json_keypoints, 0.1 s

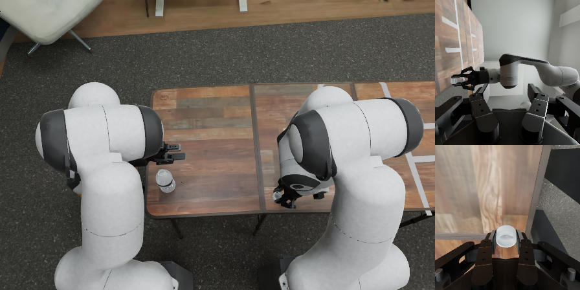R 290 -203 56, 1 36 -93, -100 -1 -2, 29. L 379 140 286, 0 -100 9, 0 9 100, 60. Camera -25 19 1199, 42 0 -91, -4 -100 -1
{"right": {"points": [288.0, -245.9, 167.7, 314.2, -202.3, 56.2, 265.1, -203.0, 55.2]}, "left": {"points": [379.8, 259.1, 275.0, 379.3, 143.1, 325.5, 379.2, 136.0, 245.7]}}

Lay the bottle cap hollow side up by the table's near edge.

{"right": {"points": [290.4, -244.5, 147.4, 300.6, -204.0, 34.5, 280.6, -204.1, 34.4]}, "left": {"points": [379.5, 259.1, 274.9, 379.2, 143.1, 325.3, 379.0, 136.1, 245.8]}}
